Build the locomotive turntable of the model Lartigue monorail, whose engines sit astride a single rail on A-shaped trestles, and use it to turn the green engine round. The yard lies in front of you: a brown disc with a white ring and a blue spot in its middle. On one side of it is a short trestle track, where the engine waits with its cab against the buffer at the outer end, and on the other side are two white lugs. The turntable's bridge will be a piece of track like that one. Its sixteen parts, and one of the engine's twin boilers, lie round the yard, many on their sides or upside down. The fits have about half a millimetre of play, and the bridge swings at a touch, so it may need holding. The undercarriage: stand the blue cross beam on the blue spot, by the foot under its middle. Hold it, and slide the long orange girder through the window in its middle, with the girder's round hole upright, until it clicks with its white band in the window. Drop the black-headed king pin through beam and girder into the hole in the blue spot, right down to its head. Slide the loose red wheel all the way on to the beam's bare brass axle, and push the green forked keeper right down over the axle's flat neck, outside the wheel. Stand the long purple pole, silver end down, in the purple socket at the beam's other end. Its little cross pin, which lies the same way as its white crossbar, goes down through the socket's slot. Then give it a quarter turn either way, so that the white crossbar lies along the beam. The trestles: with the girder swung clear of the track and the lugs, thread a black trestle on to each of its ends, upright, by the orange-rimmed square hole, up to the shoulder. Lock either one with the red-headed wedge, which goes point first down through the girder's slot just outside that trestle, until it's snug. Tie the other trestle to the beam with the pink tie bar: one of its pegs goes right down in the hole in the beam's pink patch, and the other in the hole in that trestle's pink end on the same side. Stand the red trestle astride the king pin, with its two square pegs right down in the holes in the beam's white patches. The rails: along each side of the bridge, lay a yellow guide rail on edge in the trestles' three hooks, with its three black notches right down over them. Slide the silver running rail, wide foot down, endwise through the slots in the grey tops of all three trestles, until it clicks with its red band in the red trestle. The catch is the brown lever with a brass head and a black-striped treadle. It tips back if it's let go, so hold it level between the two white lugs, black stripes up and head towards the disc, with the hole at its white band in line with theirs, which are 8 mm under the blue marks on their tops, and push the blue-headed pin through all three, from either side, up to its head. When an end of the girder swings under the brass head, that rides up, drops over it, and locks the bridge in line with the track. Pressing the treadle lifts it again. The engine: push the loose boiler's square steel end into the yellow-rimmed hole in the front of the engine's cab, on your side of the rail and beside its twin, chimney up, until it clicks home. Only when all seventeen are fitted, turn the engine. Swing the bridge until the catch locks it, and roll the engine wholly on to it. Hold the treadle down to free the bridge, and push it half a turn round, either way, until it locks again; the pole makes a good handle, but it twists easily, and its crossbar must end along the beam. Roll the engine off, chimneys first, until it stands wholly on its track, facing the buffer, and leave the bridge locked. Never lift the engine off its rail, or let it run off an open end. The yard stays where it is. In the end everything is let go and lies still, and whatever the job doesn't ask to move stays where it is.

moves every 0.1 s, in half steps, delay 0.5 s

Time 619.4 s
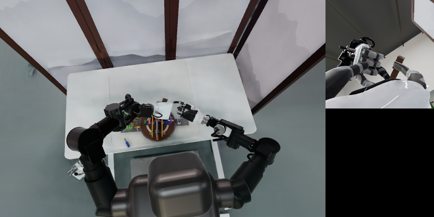C569 R516740347427432503462545581039e611727285 L495746339478594525592528473028e434665285

R491488507534496487500
R489488506532494487500
R489488506532494487500
R491486507534494489500 Le511492498
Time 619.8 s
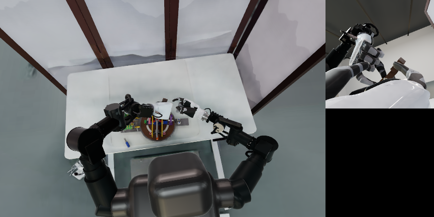C569 R515738347421441486464527589039e609727287 L495746339478594525592528473028e434665285

R491488507534494489500 Le511492498
R489488506534494487500
R489488504534494487500
R489488504532494487500
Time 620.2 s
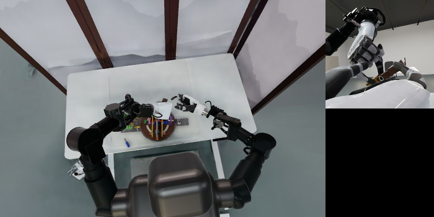C569 R513737348416455470463508592039e607726290 L495746339478594525592528473028e434665285

R491488507533492485500
R491486507533492485500
R489486506533492485500
R489488506533492485500e484498512
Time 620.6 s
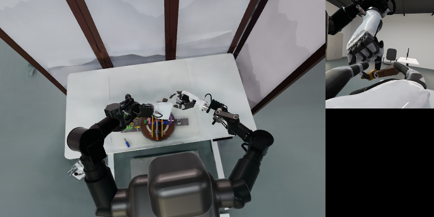C569 R511735349414472457459488590039e604724293 L496745339478594525592528473028e435664285

R491486507533492485500e484500512
R491496505529490484500
R489492504531490485500
R489488504533490483500
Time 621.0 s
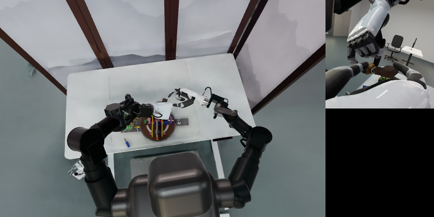C569 R510734350415494448451473583039e602721296 L495746339478594525592528473028e435664285

R489488504533490483500 Le511494498
R489486506531492483500e486486512 Le511494498
R489488504531490483500e486488510
R491496503528490480500
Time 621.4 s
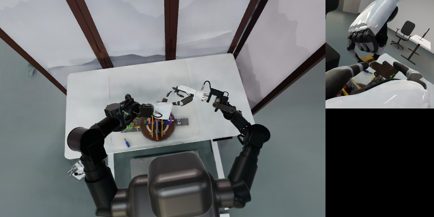C569 R508733351419516444442461571039e599720299 L495746339478594525592528473028e436664285

R489492502528490480500
R489488502530490480500
R489490502530490480500
R489492502530490479500
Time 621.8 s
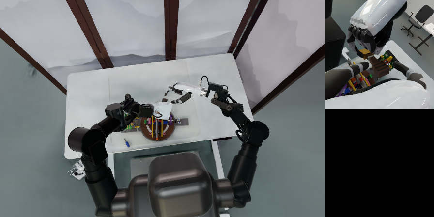C569 R507732352427540445432454557039e596715302 L496746339478594525592528473028e437664284

R490494500530490479500
R490494498530490479500e491478505
R490496498528492476500e491480505
R490500496522494479500
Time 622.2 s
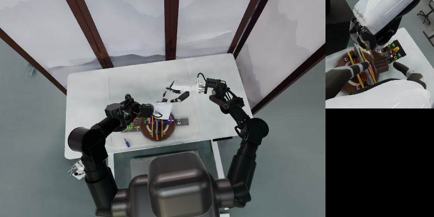C569 R505733352438561450421455543039e593710304 L495746339478594525592528473028e437664284

R490500496519494483500
R494502499517494483500
R494498499510496489500
R494498497505498497500 Le511494498
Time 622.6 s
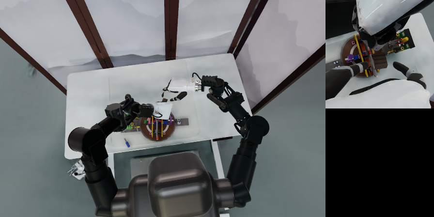C569 R504733353453580462412462528039e592705305 L495746339478594525592528473028e437663284

R496504497505500497500 Le511494498
R496506497
R498506498503500496500
R500508500505500497500
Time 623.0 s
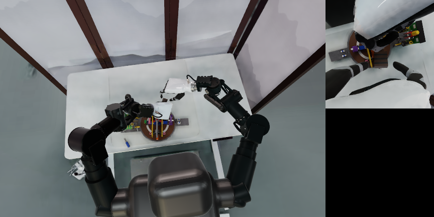C569 R503734352465589471407471521039e590702305 L495746339478594525592528473028e437663284

R500508500505498497500
R500506498503498496500
R498506498503500496500
R498504500
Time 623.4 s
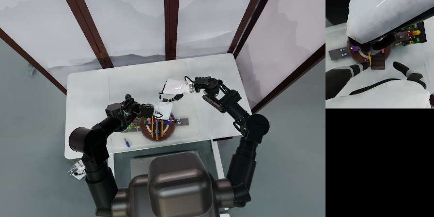C569 R502735352467591473406472520039e590701306 L496746339478594525592528473028e438663284

R498500500
hold
hold
hold
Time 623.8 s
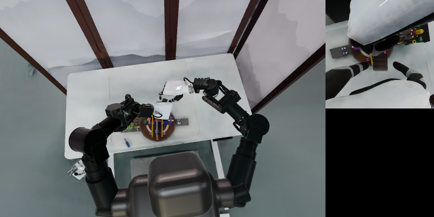C569 R502736351470592475405474519039e590701306 L495746339478594525592528473028e438663284

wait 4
R501502496
R501504494498500498500
R501502492
R501504496
R500504498
R500506498
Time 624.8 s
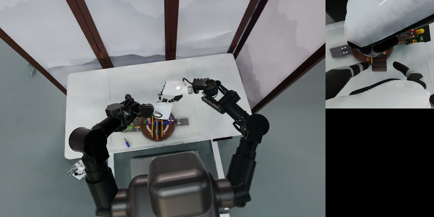C569 R501736351470592475405474518039e590701306 L495746339478594525592528473028e438663284

R500510498
R500508498
R500508498
R499508496
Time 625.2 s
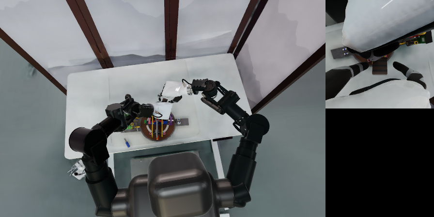C569 R501737350472593475405476518039e590701306 L495746339478594525592528473028e438663284

R499510496
R498508498
R498506500500500500492
R498506500500500500492
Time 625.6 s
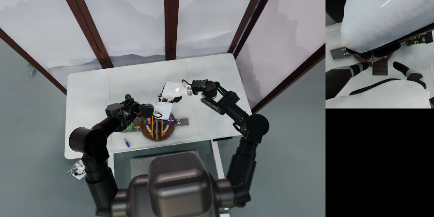C569 R501738350471592475405476519039e590701306 L495746339478594525592528473028e438663284

R498506500498500502489
R498506500498500502492
R500504500500500500477
R500502498500500500479
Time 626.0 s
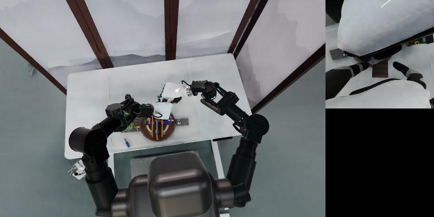C569 R501739350471592475405476518037e590702306 L495746339478594525592528473028e438663284

R500502498500500500481
R500500498500500500481
R500500498500500500481
hold
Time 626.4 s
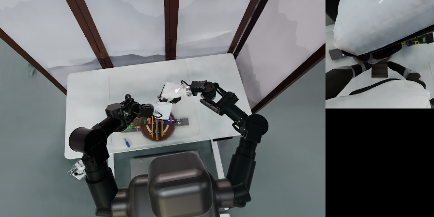C569 R500740350471592475405475519023e590702306 L495746339478594525592528473028e438663284

hold
hold
hold
L500498500500500500514
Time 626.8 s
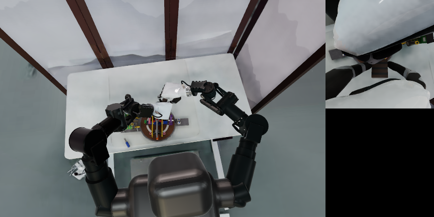C569 R500740350471592475405475519023e590702306 L495746339478594525592528473028e438663284

L500498500500500500508
L498498500500500500519
L498496498500500500516
L496498497500500500509
L496500497
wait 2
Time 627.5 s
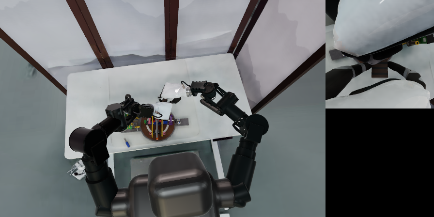C569 R500740350471592475405476519023e590702306 L495746338478594525592528473032e438663284

hold
hold
L504494503
L509484506
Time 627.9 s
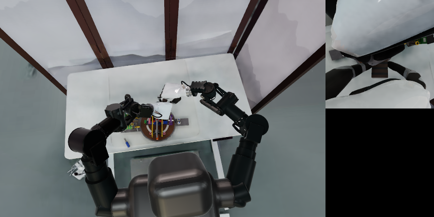C569 R500740350471592475405476519023e590702306 L495745338479594525592528473041e438662283

L513476504500498500488
L514474500502498500488
L514474500
L504486488
L493496479502496500500
L486498473
L486496473502496500500
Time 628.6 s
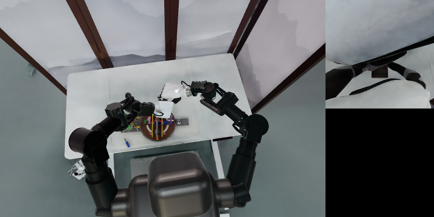C569 R500740350471592475405476519023e590702306 L497742339478594525592528474037e438661283

L486496475502494500500
L488496476
L489498478502496500500
L487500478504496501500
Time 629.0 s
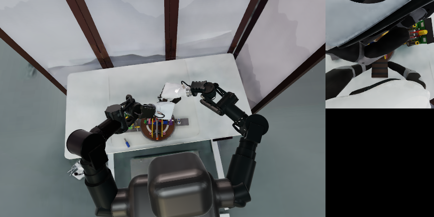C569 R500740350471592475405476519023e590702306 L497739336478594525593528475034e438659280

L484504475504496501500
L484504475
L484504475502496500500
L485504477
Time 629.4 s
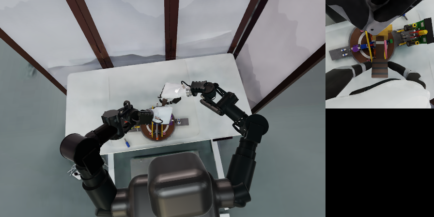C569 R500740350471592475405476519023e590702306 L495739330477594526593529478034e435656276

L486504475502496500500
L483504477
L485504479502496500500
L485506479499494496500
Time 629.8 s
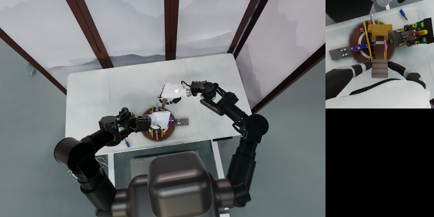C569 R500740350471592475405476519023e590702306 L492740325476593527594529481034e432654272

L485508477497494493500
L483508479495494491500
L483508477495494491500
L483508477495494491500
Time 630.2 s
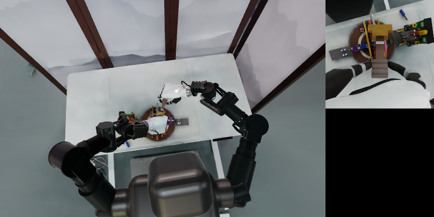C569 R500740350471592475405476519023e590702306 L489741320476593528594530484034e429653269

L485508479495494491500e461518494
L488508484489490482500e450528496
L488510484480488472500
L484510485477488470500
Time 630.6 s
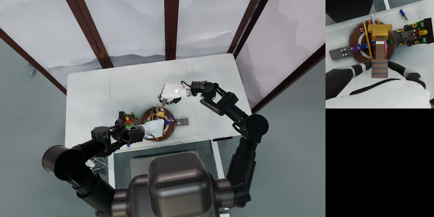C569 R500740350471592475405476519023e590702306 L486742316479594525596525487034e425653267

L484510487479486470500
L485510490479486470500
L486510486479486470500
L485510490478484472500
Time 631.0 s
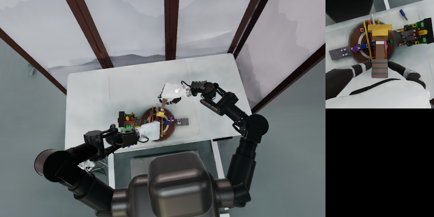C569 R500740350471592475405476519023e590702306 L484744312488597519599514491034e417657265

L487510490476486472500
L485512492476486472500
L485514492476484474500
L487514490476484476500
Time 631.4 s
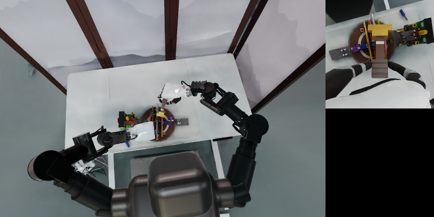C569 R500740350471592475405476519023e590702306 L482745309509600503600491499034e407664264

L487512490476484474500e466548486
L485512490476484474500e466552484
L482518489474482473500
L485514490476484474500
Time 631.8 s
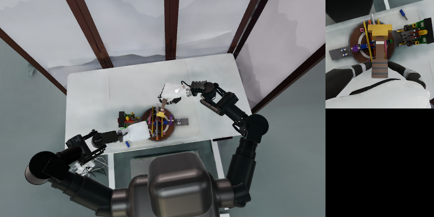C569 R500740350471592475405476519023e590702306 L480746306529595489595472511034e401672263

L487514490474486475500
L487516490473486477500e480542487
L487516490473486477500e478544484
L484520489469482477500
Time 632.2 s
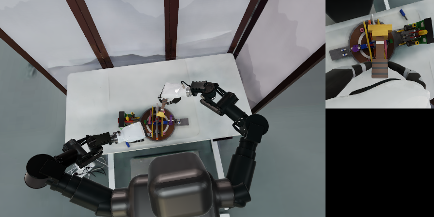C569 R500740350471592475405476519023e590702306 L478748304549585478586457527034e395680261

L487518490471484479500
L489514490473486477500
L489514490473486477500e486538484
L492514489473486477500e484546475
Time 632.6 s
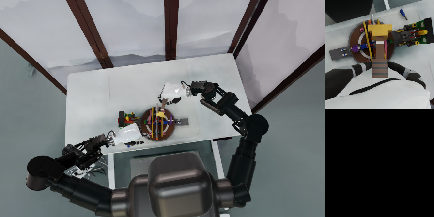C569 R500740350471592475405476519023e590702306 L476749302565570471574448542034e392686259

L484522485469484477500
L486522486469486479500
L484528483465484478500
L486524484465486478500
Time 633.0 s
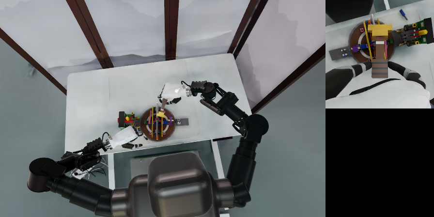C569 R500740350471592475405476519023e590702306 L474750301579551467560446560034e390692258

L487526482463486478500
L488524484465486478500
L490522484467488478500
L492520487467488478500
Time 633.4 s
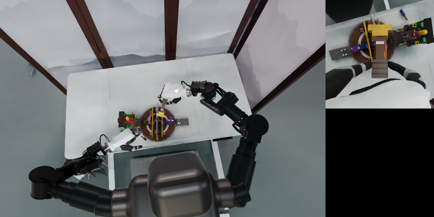C569 R500740350471592475405476519023e590702306 L473751300589531467545449574034e387702251

L492518487467488478500
L494514489469488479500
L494514489469488477500
L494512489471488477500
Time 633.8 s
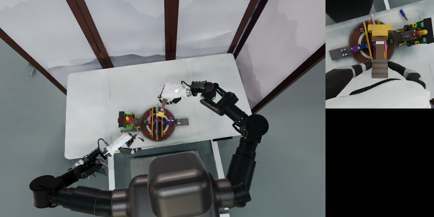C569 R500740350471592475405476519023e590702306 L471753298595509471530461587034e386710244

L492516489469488479500
L494514489469490477500
L496510489469490477500
L495512491469490477500
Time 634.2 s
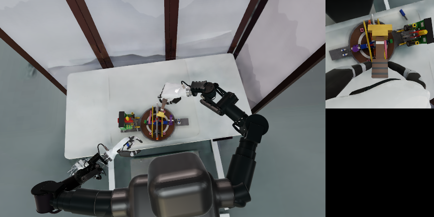C569 R500740350471592475405476519023e590702306 L470755296597488480517478596033e386715239

L495510491471492477500e507520469
L495510491471492477500e508522463
L492520487465490476500
L494514489469492477500
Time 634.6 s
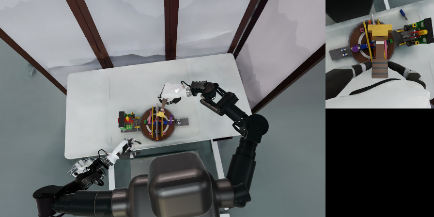C569 R500740350471592475405476519023e590702306 L468757295595469492507497600033e386718235

L495510491471492477500
L495510493469492477500e507512469
L497510491469492477500e510514463
L496514485470490475500
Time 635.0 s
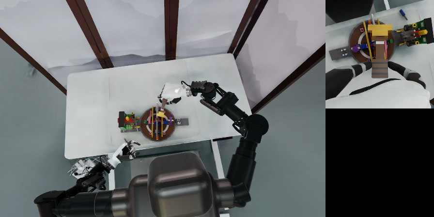C569 R500740350471592475405476519023e590702306 L467759294588454507502517599033e387721230

L496512489472492475500
L495510493472494475500
L495508493472494475500
L495508493474492475500e508508477
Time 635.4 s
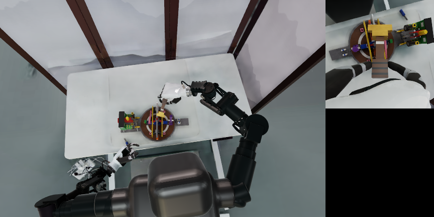C569 R500740350471592475405476519023e590702306 L465760294579443522500537593033e388722226

L497510493476494476500e508508475
L499510492483496483500
L497508495484496485500
L495508495481494483500
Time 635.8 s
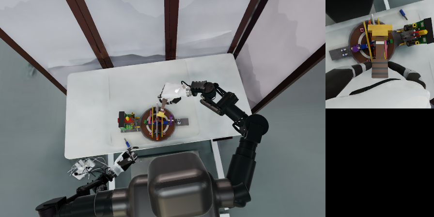C569 R500740350471592475405476519023e590702306 L464762292566436540504555583033e389723223

L497506495483496483500
L499504496484496483500
L497506495483496483500
L497506495483496483500
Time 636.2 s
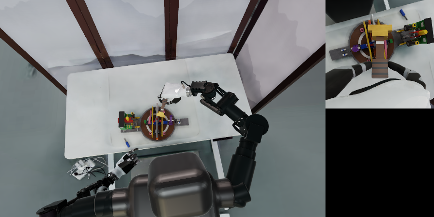C569 R500740350471592475405476519023e590702306 L463763292555434552510566574033e390724220

L497506495483496483500
L497506495481494483500
L497506495483496483500
L497506493485496481500
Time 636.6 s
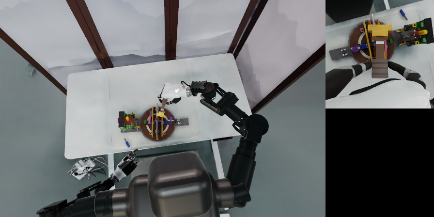C569 R500740350471592475405476519023e590702306 L462764291545435562516574566033e390724220

L497506495483494481500
L496508497483494483500
L498502498491498490500
hold
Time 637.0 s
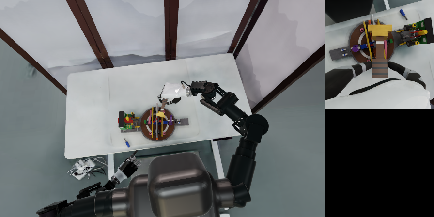C569 R500740350471592475405476519023e590702306 L461766291534439571523579556033e390724220

hold
hold
hold
L498506498490496488500
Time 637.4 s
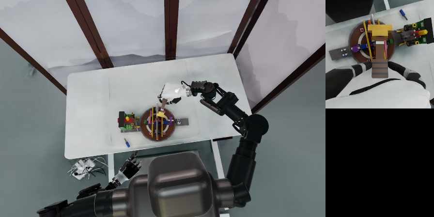C569 R500740350471592475405476519023e590702306 L461767290525444579531582549033e390724220

L496510497480492474500
L496508497479492470500
L496508497480492472500
L494508499480492472500
L494508499478490472500
L496506499480490472500
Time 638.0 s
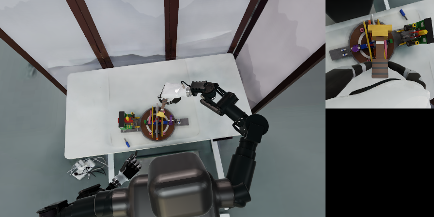C569 R500740350471592475405476519023e590702306 L460768290519447583536582544033e390724220

L498506498480492470500
L496508497480492470500
L496506499480490472500
L496506499482488473500
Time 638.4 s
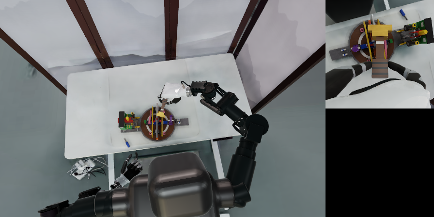C569 R500740350471592475405476519023e590702306 L458770290503459591551579534033e390725220

L498508500482488471500
L498512500483488469500
L498510498483486469500
L496512497480486470500
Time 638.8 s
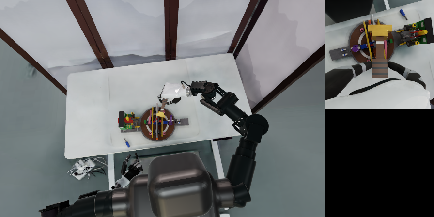C569 R500740350471592475405476519023e590702306 L457772289489475596565571526033e391725220

L496512497480488470500
L496510497482486471500
L496508497482486471500
L498510500484484471500
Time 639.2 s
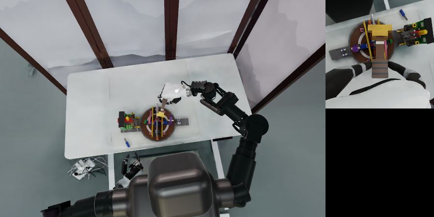C569 R500740350471592475405476519023e590702306 L456773290476491597577559525033e391727219

L496512501486482471500
L498512502484480471500
L496512499484480473500
L498510500486480471500
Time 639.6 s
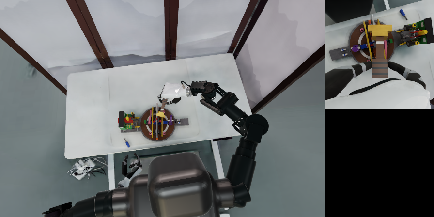C569 R500740350471592475405476519023e590702306 L455776289466511594586545526033e393729217

L498512502486480471500
L498514502486480471500e526514464
L496514501486480471500e529514458
L496520497482476473500
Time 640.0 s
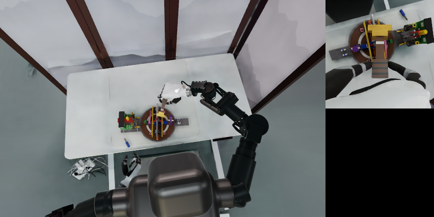C569 R500740350471592475405476519023e590702306 L453779290458529586589530534033e395731214

L496520501484476473500
L495518505486476473500
L495516505486476475500e547522459
L493534517490490486500e537520470
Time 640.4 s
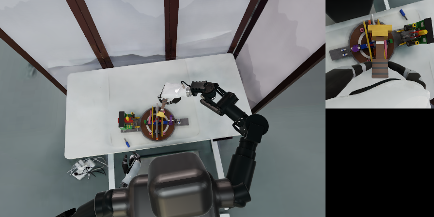C569 R500740350471592475405476519023e590702306 L452781291454546576588516544033e399734209

L490558523491504492500
L481564531492508499500
L484550538496508501500e514526512
L490542537498508502500e524528504
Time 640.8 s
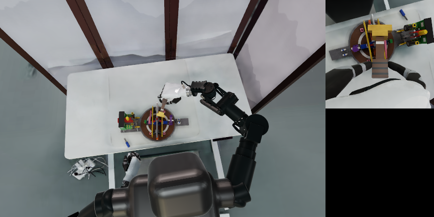C569 R500740350471592475405476519023e590702306 L450785292452563562581505558033e404738205

L497536528496506499500
L496528524
L497516520500502500500
L498514514e521516495
